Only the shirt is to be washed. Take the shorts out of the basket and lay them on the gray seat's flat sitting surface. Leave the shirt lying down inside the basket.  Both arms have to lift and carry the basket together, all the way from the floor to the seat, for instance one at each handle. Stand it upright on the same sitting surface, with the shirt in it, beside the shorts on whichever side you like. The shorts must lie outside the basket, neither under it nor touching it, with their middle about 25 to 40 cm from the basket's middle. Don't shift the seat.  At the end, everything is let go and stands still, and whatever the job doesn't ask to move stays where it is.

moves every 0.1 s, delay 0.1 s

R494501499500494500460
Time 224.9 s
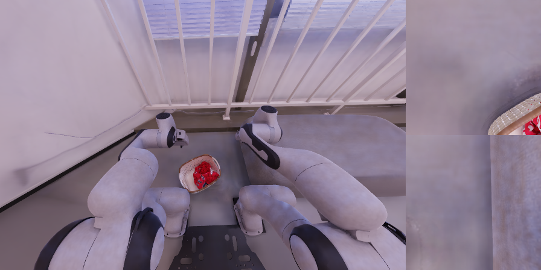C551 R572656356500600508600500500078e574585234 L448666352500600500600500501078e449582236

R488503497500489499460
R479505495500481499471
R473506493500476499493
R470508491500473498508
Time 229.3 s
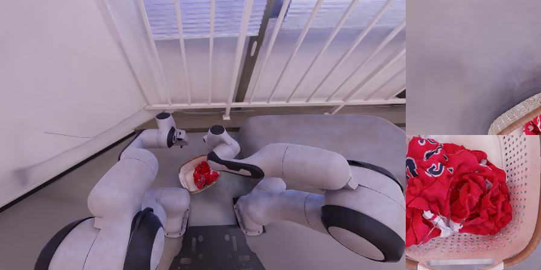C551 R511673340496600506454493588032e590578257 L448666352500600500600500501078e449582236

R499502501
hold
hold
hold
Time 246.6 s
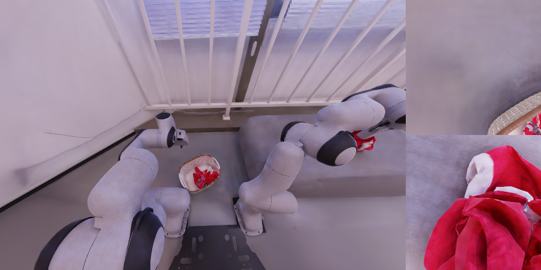C551 R718626343505600504595494529009e601588310 L448666352500600500600500501078e449582236

R506504503
R504504502
R503503500
R502503499
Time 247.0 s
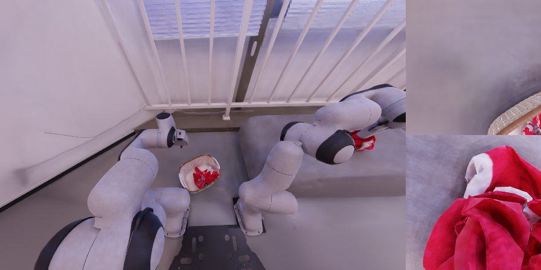C551 R720626344506600502595493530009e602589312 L448666352500600500600500501078e449582236

R501503499
R501503499
R500503499
R500502499
R500502499
R500502499
R500502499
R500502499
R500502499
R500502499
R500502499500500500529 L500500500500500500461
R500502499500500500529 L500500500500500500461
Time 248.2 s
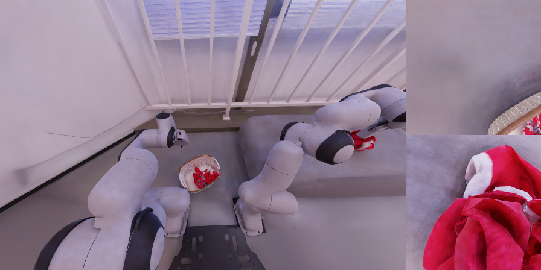C551 R720626344507600502595493530011e602589312 L448666352500600500600500501070e449582236

R500502499500500500526 L500500500500500500478
R497500500
R496499500 L500500500500500500510
R496498500
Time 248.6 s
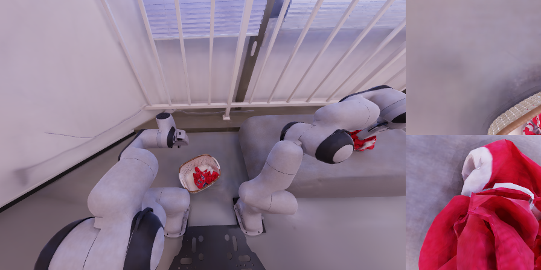C551 R721627344507600501595493529039e602590312 L448666352500600500600500501040e449582236

R496498500
R496498500
R496498500
R496498500
R496490500
R497482500
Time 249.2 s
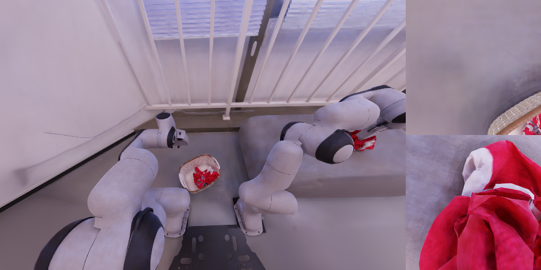C551 R721627344507600502595493530039e602590312 L448666352500600500600500501037e449582236

R492468500
R488455500
R489458500
R477465498
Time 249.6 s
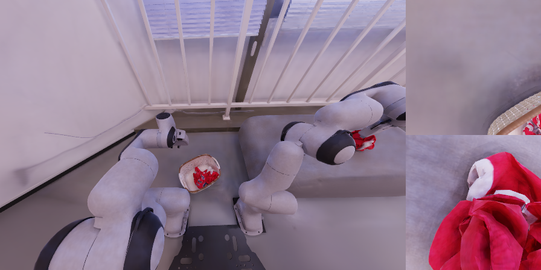C551 R719622344507600503595492531039e601589311 L448666352500600500600500501037e449582236

R465476497
R453483498498502501500
R460489499499502501500
R459496499e475473445
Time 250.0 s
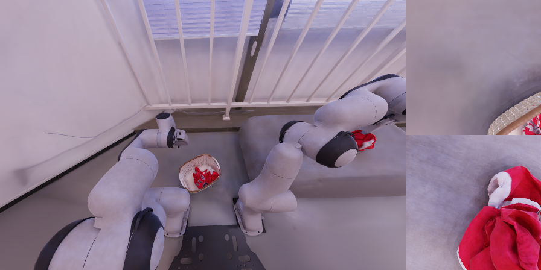C551 R711615344507600502594493532039e596584306 L448666352500600500600500501037e449582236

R459501496501503501500e489473413
R455503496502503501500
R463500499505502501500
R473495499508501500500e516495412
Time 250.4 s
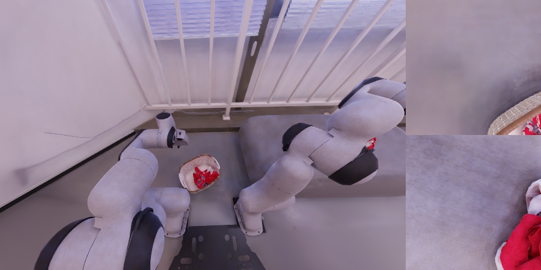C551 R699616344506600496595495532039e591578291 L448666352500600500600500501037e449582236

R471495497507502500500e516501416
R465498496506502500500
R457500496505503500500
R465497495504503500500
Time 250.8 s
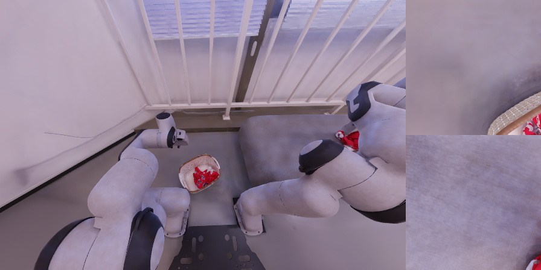C551 R691617344505600500594495534039e594577272 L448666352500600500600500501037e449582236

R464495492503504499500
R463495489502504499500
R459497487501504499500
R468496487500505498500
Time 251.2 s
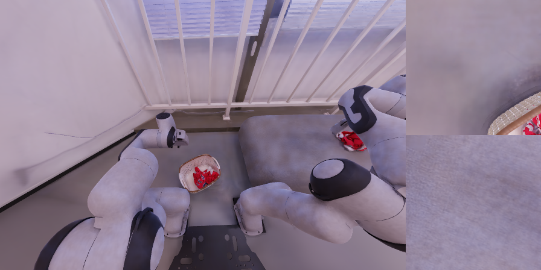C551 R677619346503600504593496536039e595579257 L448666352500600500600500501037e449582236

R467496486500505498500
R465497485500505498500
R460498485500505499500
R469497485500505498500
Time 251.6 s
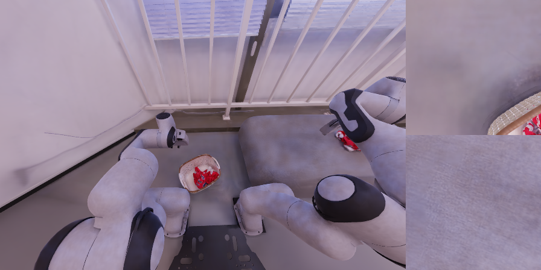C551 R665620347502600504593497537039e593581249 L448666352500600500600500501037e449582236

R468497484500505498500 L500501498499500500500
R467497484500505498500 L500502497498499499500
R462498485500505498500 L500503495498499499500
R471496485500506498500 L500503495498499498500
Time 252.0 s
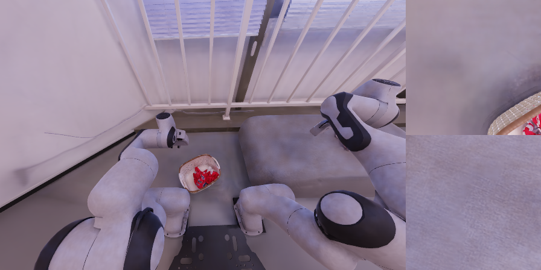C551 R653622346500600505592498539039e591583242 L448666352500600500600500501037e449582236

R469497486500506498500 L500504493496498498500
R468497485500506498500 L500505490495497497500
R462498486500505499500 L501506489494496496500
R471497487500506499500 L501506491495497496500
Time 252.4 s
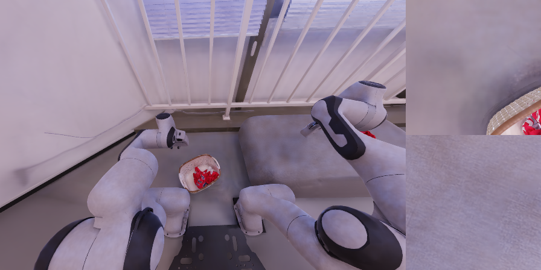C551 R641623346500600506592498540039e590586236 L448666351501600498600499502037e449582236

R468497488500506500500 L501507490495496496500
R466498488500506500500 L501508488494496495500
R460498488500505501500 L501509486493495495500
R469497489500506500500 L501507489494496495500
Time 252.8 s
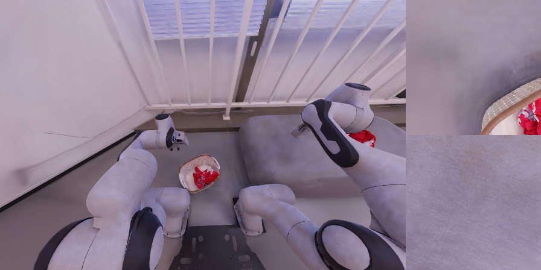C551 R629624345500600506591498542039e589588231 L448668348504600493600496504037e449582236

R468497489500506500500 L501507489494495495500
R467497489501506501500 L501507488493495495500
R461498490501505501500 L501509486492495495500
R470497490501505500500 L501507489493496496500
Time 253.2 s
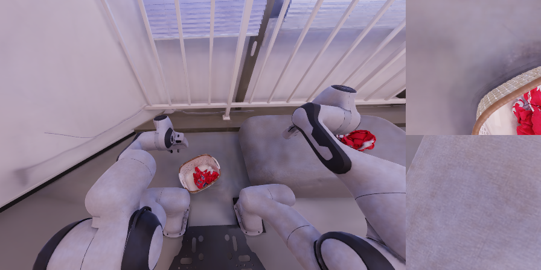C551 R619625345499600506591498542039e588590227 L448669345508599489599493507037e449582236

R468497491501505500500 L501508489493495496500
R466497492501506501500 L501508488493495495500
R460498493501505501500 L501509487493494495500
R469496494501505500500 L500507489494495496500
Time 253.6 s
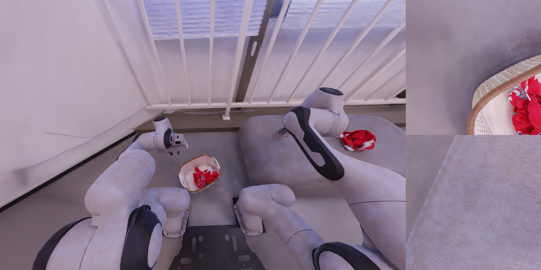C551 R606627343497600507590500544039e587593224 L449672342512598483599490511037e448581237

R467497495501505500500 L500507489494495496500
R465497496501505501500 L500507488493495495500
R459497496502505501500 L500508487492494495500
R468496497502505500500 L500507489493495496500
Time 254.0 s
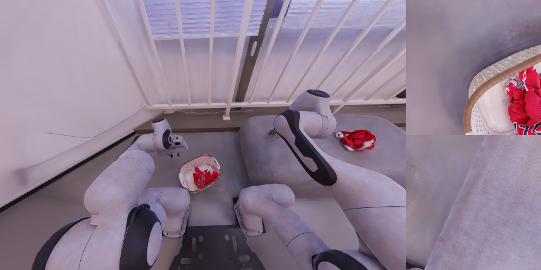C551 R594628343496600507589501545039e586595221 L449673339516596478598487514037e448581237

R467496498502505500500 L500508489493495496500
R464497499502505501500 L501508488493495495500
R459498500503504501500 L501508487492494495500
R467497500503504501500e496503496 L500507489493495495500
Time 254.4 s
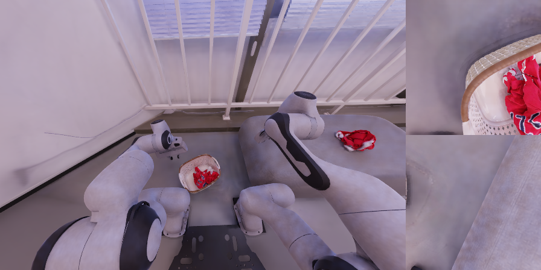C551 R583630342495600507589502546039e587596220 L449675336520594473597485518037e448581238

R466498500503504500500e496503496 L500507489493495496500
R464498500503505501500 L500507488493495495500
R459499500503505501500 L500508487492495495500
R467498500502505501500 L500507489494495496500
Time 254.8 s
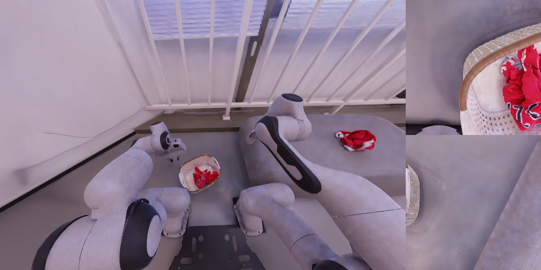C551 R571631341494600507588502547039e587596220 L449677332524592469596483522037e447580239

R467501501502504500500 L500507489493495496500
R465504502502504501500 L501507488493495495500
R459507502502504501500 L501507487492494495500
R467505502502504501500 L501506489494495495500
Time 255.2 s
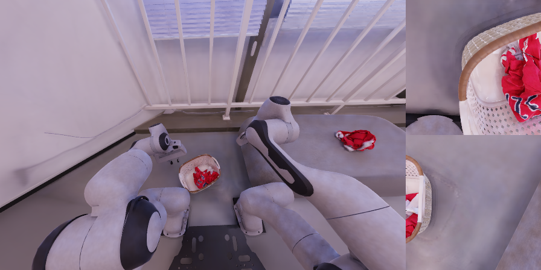C551 R560634341493599508588503548039e587596220 L449679329527589465595481525037e447580240

R467509503502504500500 L500507489493495495500
R466512504502504501500 L501507488493495495500
R461516505501504501500 L501508487492494495500
R469512505501504501500 L501506490493495496500
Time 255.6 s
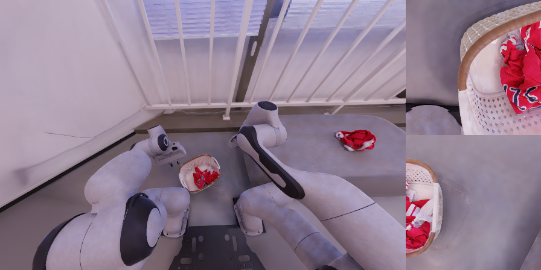C551 R550638340492599509587503549039e588596221 L449681326532586461593479529037e447580241

R470516505501504500500 L500506489493495496500
R470520506501504501500 L501506489493495495500
R466525505501504501500 L501507487492494495500
R472520505501504501500 L501506490494495495500
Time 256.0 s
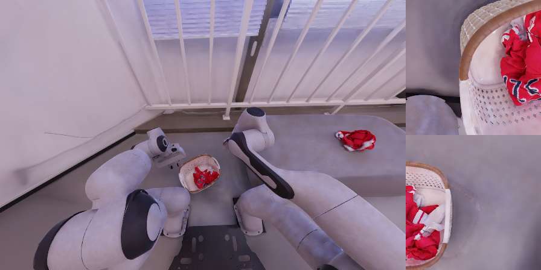C551 R542644340491599510587503549039e588594222 L449682324535584458592478533037e447579243

R474523505501504500500 L500505491494495496500
R475526506501504501500 L501504492495496496500
R473531506501504501500 L501504491494496496500
R477525505500504501500 L501504493495496496500
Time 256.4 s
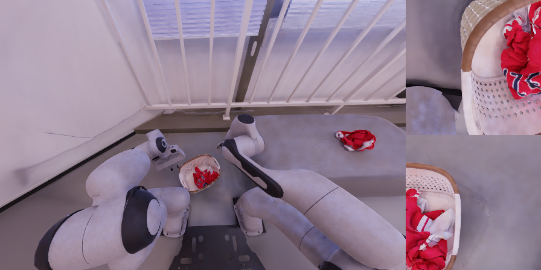C551 R534654340490599511587503550039e588591226 L450684321539580455590477537037e447579244

R479528505500504500500 L500503495496497497500
R480530506500504501500 L500502497497497498500
R479534506500504501500 L500500498498498498500
R482528505500504501500 L501500498498498498500
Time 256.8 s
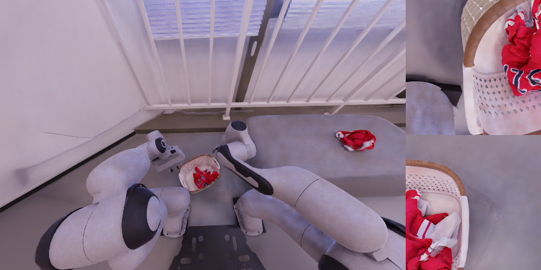C551 R529665340490599511587503550039e586588230 L450685320540579453589477538037e447578245

R484526505500504500500 L501500498499498498500
R485521506500504500500
R486519506500503501500 Le505499503
R487516506500503501500 Le505499503
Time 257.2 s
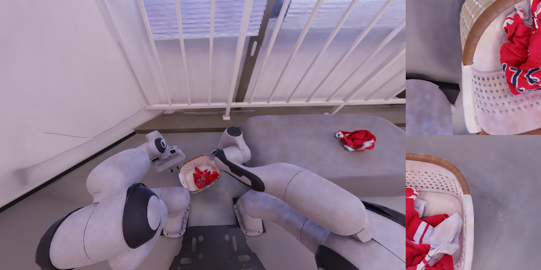C551 R526674340491599511587503549039e584584236 L450685320542578453588476540037e447578245

R488513506500503501500
R489509505500503501500
R489507505500504501500
R489506505501504501500
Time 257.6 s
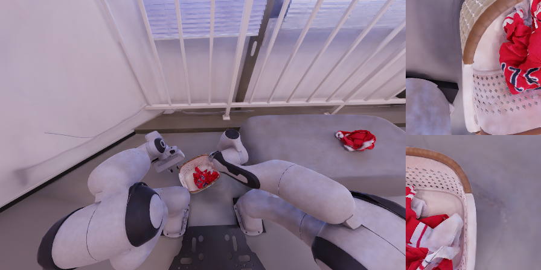C551 R525679341491599510587503550039e582582240 L450685319543577453588476541037e448578246

R489506505501504501500
R489506505501503501500
R490503505500503501500
R490501505500503501500e490496507
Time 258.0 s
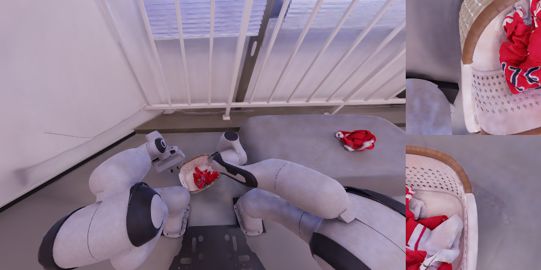C551 R525682341491599511587503549039e581581242 L450685319543577453588476540037e448578246

R491498505500504501500e491497505
R491496506501503501500
R494495507501503501500
R495495508501503501500
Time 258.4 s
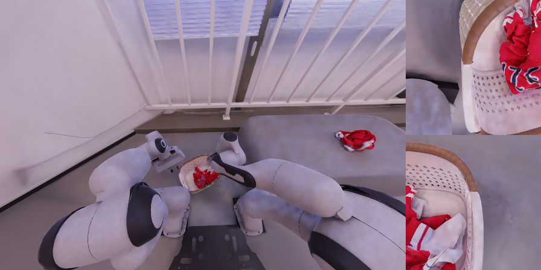C551 R523683340490599510587503549039e581581242 L450685319543577453588476540037e448578246

R495496507500503500500
R495496506
R496498504
R497499502
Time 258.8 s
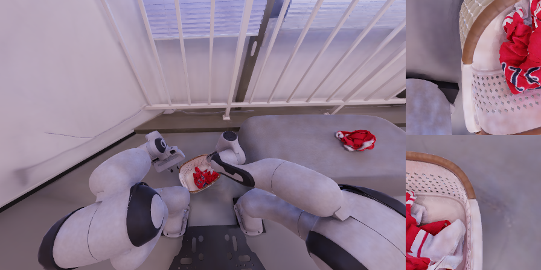C551 R523682342490599511588503547039e579581243 L450685319543577453588476540037e448578246

hold
hold
R501500498
R501499498
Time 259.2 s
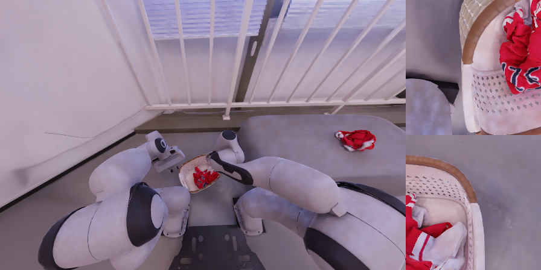C551 R522682342490599511588504547039e579580244 L450685319543577453588476540037e448578246

R501499498
R501499498
R501499498
R501499498
R501499499
hold
R501512500 L503512497
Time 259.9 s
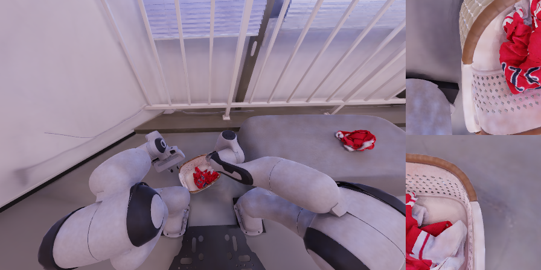C551 R522682342491599510588504547039e578580245 L450685319543577453588476540037e448578246

R501526502 L507524494
R501540503 L510535491
R500547504 L511539490
R499547504 L511536491
R498541504 L510530494
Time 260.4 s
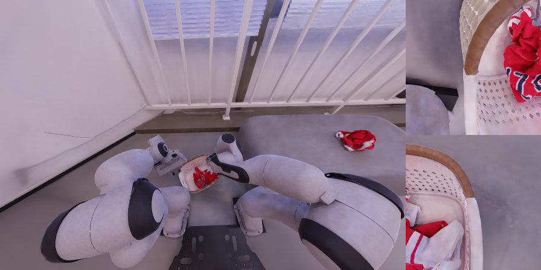C551 R522690342491599511588503547039e576578250 L452693316544577454588475541037e448577249

R498534504 L508524496
R498528504 L506520498
R499523504 L505516499
R499519504 L504514499
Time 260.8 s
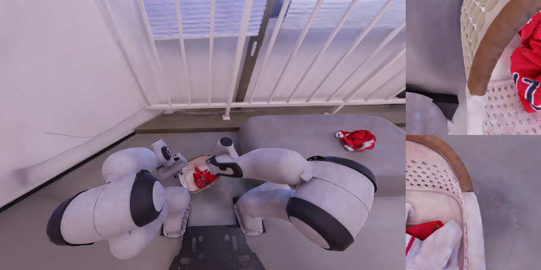C551 R522699342491599510589503546039e572575260 L454700314544577453588475541037e447576254

R500517503 L504512500
R500516503 L504512500
R500516503 L505511500
R500515503 L504511500
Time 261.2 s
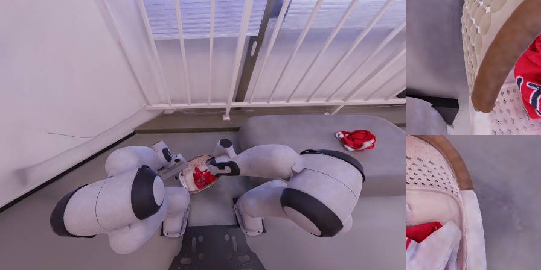C551 R522702343491599510589503546039e569575265 L455703314544577453588475541037e447575257

R501513503 L504508500
R501510503 L503506501
R501507503 L502504502
R500506503 L502503502
